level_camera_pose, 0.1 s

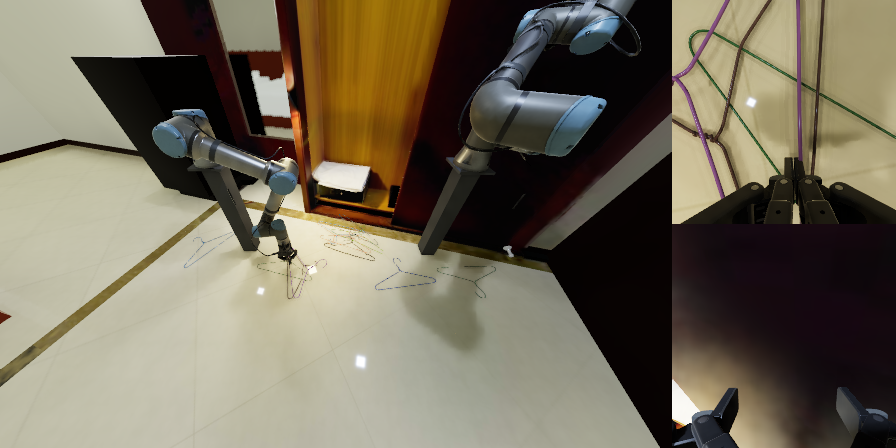R 729 11 1021, -12 49 87, 99 8 9, 87. L -306 1040 743, 9 98 -19, -96 3 -26, 4. Camera 1075, 0 68 73, 100 0 0
R682503505488549587599508509087 L423760436509598481404503474004

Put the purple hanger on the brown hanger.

L423760436508598481404503474000
